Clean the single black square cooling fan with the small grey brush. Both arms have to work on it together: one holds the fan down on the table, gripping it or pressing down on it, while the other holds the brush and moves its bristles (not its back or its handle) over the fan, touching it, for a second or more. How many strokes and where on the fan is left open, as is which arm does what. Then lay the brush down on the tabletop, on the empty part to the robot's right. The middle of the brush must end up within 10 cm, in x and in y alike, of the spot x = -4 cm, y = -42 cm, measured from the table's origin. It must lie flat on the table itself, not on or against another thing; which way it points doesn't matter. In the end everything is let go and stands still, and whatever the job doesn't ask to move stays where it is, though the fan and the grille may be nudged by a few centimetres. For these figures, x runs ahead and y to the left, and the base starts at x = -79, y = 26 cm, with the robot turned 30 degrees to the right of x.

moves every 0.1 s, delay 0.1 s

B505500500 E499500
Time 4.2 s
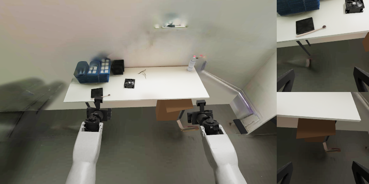C551 R583687358510563577599486499089e572654208 L436682364494561579599513498089e444654212 E500551

B510500500
L501499501 B515501499
B518501499
B520501499
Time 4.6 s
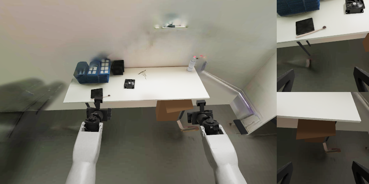C550 R586684362509563577599486500089e577651212 L439679366492561579599513500089e449650214 E500551

B520501499
B520501499
B520502499
B520502499
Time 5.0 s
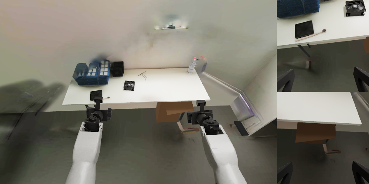C551 R588688361509563577599486501089e580655210 L441684363492561579599513500089e452655212 E500551

B520502499
B520502499
B520502499
B520502499
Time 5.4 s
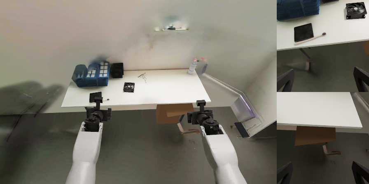C551 R586686362509563577599486500089e577653211 L439681365493561579599513500089e449652214 E500551

B520502499
B520502499
B520502498
B520502499
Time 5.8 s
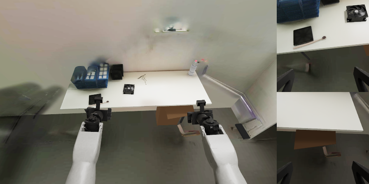C551 R588686361509563577599486500089e579653211 L442682365493561579599513499089e451653214 E500551

B520503499
B520503499
B520503499
B520502499
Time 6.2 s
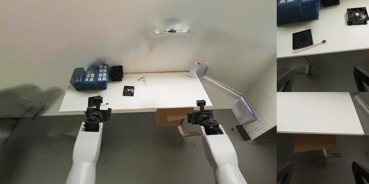C550 R591686362510563577599486499089e581653212 L444682367493561579599513499089e453653216 E500551

B520502499
B520502499
B520502499
B520502499
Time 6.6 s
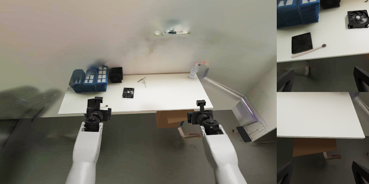C551 R589683364509563577599486500089e580650214 L442679368493561579599513499089e452650217 E500551

B519502498
B519502499
B519503499
B520503499
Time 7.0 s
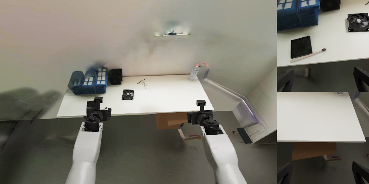C551 R590684359509563577599486501089e582651208 L444680361492561579599513500089e455651210 E500551

B520503499
B520502499
B520502498
B520502498
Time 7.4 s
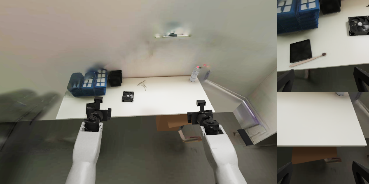C551 R585686362509563577599486500089e577653211 L438681365492561579599513500089e449653213 E500551

B520502499
B520502499
B520502499
B520502499
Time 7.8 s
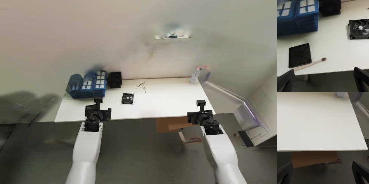C551 R594687361509563577599486500089e585654211 L447682365492561579599513500089e457653213 E500551

B520503499
B520503499
B520503499
B520502499
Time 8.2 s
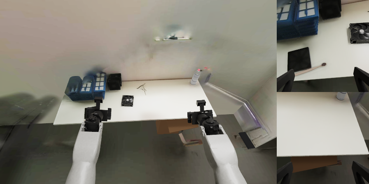C550 R589684362510563577599486499089e579651212 L442680367493561579599513499089e451651215 E500551

B520502499
B520502499
B520502499
B520502499
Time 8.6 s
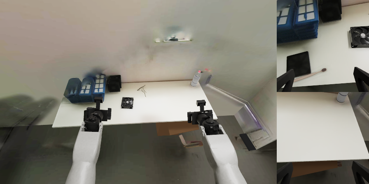C551 R588686361510563577599486499089e579652210 L441681365493561579599513499089e451652214 E500551

B520502498
B520502498
B520503499
B520503499
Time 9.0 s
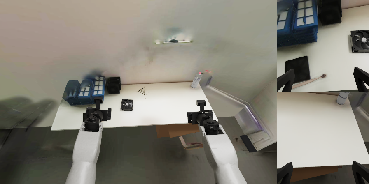C551 R587685362509563577599486500089e578652212 L440681366492561579599513500089e450652215 E500551

B520503499
B520502499
B520502499
B520502499
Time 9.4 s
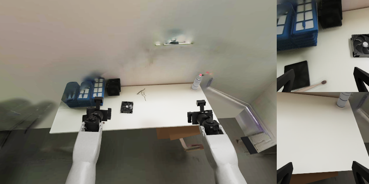C551 R589687359510563577599486499089e578654209 L442683364493561579599513499089e451654213 E500551

B520502499
B520502499
B519502499
B519502499
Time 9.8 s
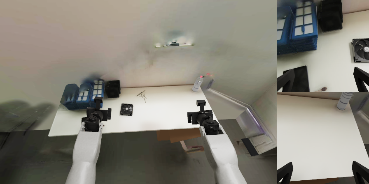C551 R588687361509563577599486500089e580654210 L441682363492561579599513500089e452654212 E500551

B519503498
B520503498
B520503499
B520502499
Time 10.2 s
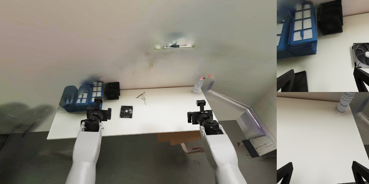C551 R588685361509563577599486500089e579652211 L441680365493561579599513499089e451651214 E500551

B520502499
B520502499
B520502499
B520502499
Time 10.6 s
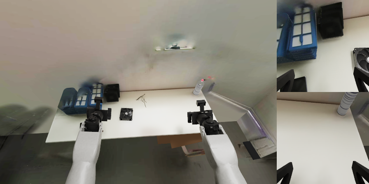C551 R586685360510563577599486499089e577652209 L440680364493561579599513499089e449651213 E500551

B520502499
B520502499
B520503499
B520503499
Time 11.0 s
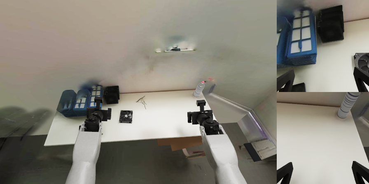C551 R586687364510563577599486499089e577654214 L439682368493561579599513499089e449654217 E500551

B520503499
B520502498
B520502499
B520502499
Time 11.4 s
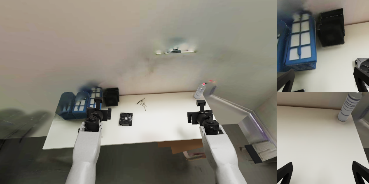C551 R586687361509563577599486500089e578653211 L439682365492561579599513500089e450653213 E500551

B515502499
B510502499
B505502500
hold
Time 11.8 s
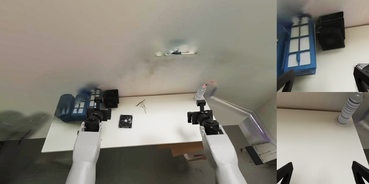C551 R587686358510563577599486499089e577653207 L441682363493561579599513499089e449653211 E500551

hold
hold
L490502489499505499492
L480505480499511498492
L470507475499511500495
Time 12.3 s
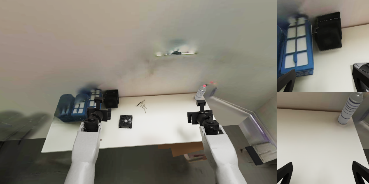C551 R587686357510563577599486499089e577653207 L441681362500561579599510493083e446652210 E500551

L464510473499510501490
L471508473499512499490
L477507475499512499495
L473508475498512500491
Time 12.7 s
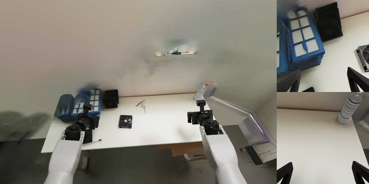C551 R587686358510563577599486499089e577653207 L429685351515562577597508475070e427647201 E500551

L471507475498513500491
L472507476499511500495
L471508475499511500490
L474509473498512498490
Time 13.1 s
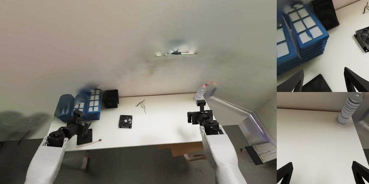C551 R587686358510563577599486499089e577653207 L418685342528561574591506459056e412641195 E500551

L476510474498511499495
L471508475498511500490
L473508475499513499490
L474507476499512499494
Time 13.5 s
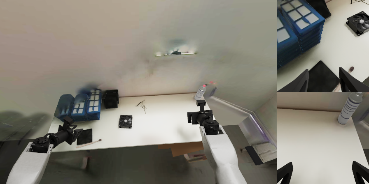C551 R587686358510563577599486499089e577653207 L410689333543562566582503443039e402634191 E500551

L471508476498511499491
L473510474498513499491
L475508479499511500495
L476512480498512499490
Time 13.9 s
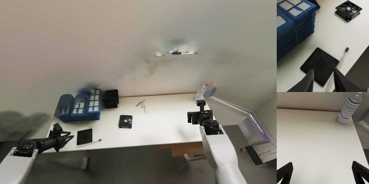C551 R587686358510563577599486499089e577653207 L399692324554562557572501431030e393628192 E500551

L477515480498515497490
L477522484498516498494
L478520492499517498500
L485519500500516498500
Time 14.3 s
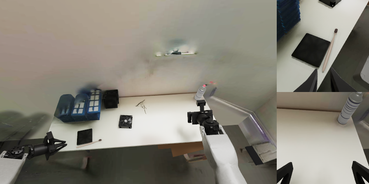C551 R587686358510563577599486499089e577653207 L393701315569561540553495416019e389625199 E500551

L490517507501513499500
L493513508501509499500
L497511507500507499500
L499510506500506499500
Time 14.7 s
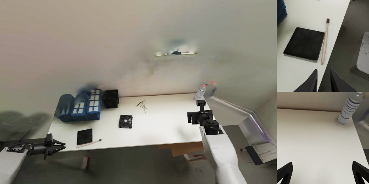C551 R587686358510563577599486499089e577653207 L390707315574560529541494409019e389626210 E500551

L500510505500506499500
L501507506501504499500
L500506505500503500500
L501506503500504499500
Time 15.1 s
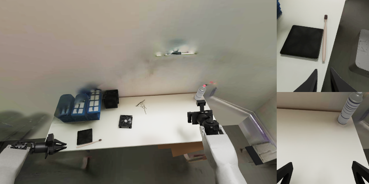C551 R587686357510563577599486499089e577653207 L389711317577559524534493406019e391628219 E500551

L501507503500504499500
L501506504500503499500
L502503503
L501500502
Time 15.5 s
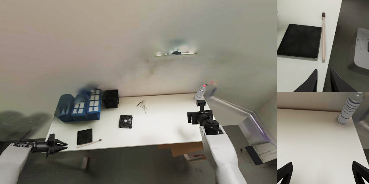C551 R587686357510563577599486499089e577653207 L389713317579558520530492405019e393628223 E500551

hold
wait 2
L510503501
L519506503
L524508504
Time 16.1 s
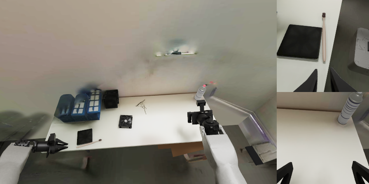C551 R587686357510563577599486499089e577653207 L391713318578559520530493405019e393629223 E500551

L523509501500499500500
L517508500
L512508498
L508508499
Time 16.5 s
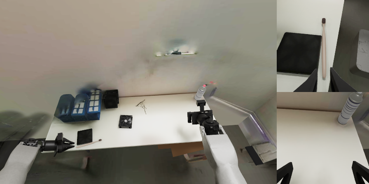C551 R587686357510563577599486499089e577653207 L399716319578558521530494405019e396631222 E500551

L506507501
L505506500
L503506501
L501506502
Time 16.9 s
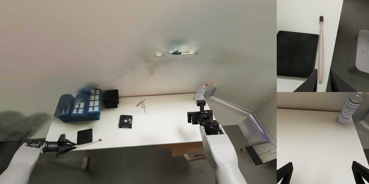C551 R587686357510563577599486499089e577653207 L401719318578559520530493405019e397632223 E500551

L501507502
L502505502
L502503502
L501501502
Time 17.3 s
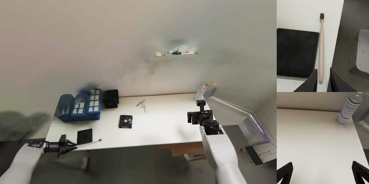C551 R587686357510563577599486499089e577653207 L401721319578559520530493405019e398632224 E500551

hold
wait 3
L504503501
L506505501
L506508500
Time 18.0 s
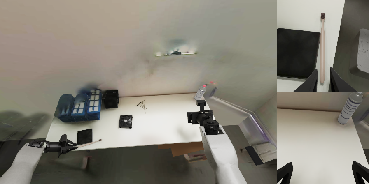C551 R587686357510563577599486499089e577653207 L402722319578559521530493405019e399633224 E500551

L503508500
L500505500
L500504501
L500505500
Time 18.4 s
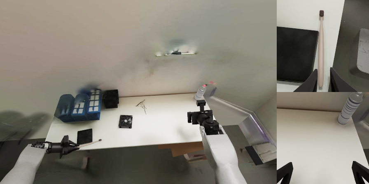C551 R587686357510563577599486499089e577653207 L403724319578559521530493405019e400634226 E500551

L500505499
L501505498
L502507497
L502507497
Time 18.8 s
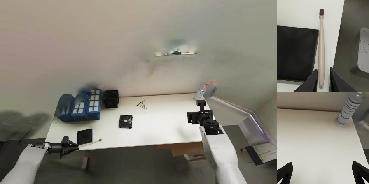C551 R587686357510563577599486499089e577653207 L403725319579558521529494405019e401634227 E500551

L501507497499498500495
L502506498499498500495
L502505498
L502505497
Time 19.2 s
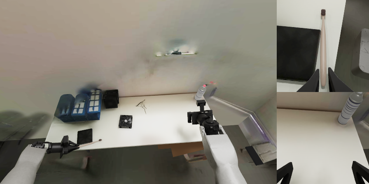C551 R587686357510563577599486499089e577653207 L402725320579558522530495405014e401634227 E500551

L502505496
L502505497
L502505497498500501487
L502505497498500501487
L502505495498500500493
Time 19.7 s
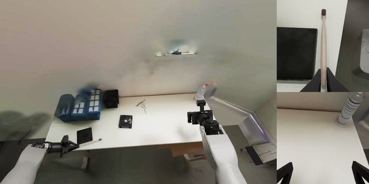C551 R587686357510563577599486499089e577653207 L402725320578558523531495405009e401634228 E500551

L502505495498500500493
L502504495498501500493
L503505495
L502505495
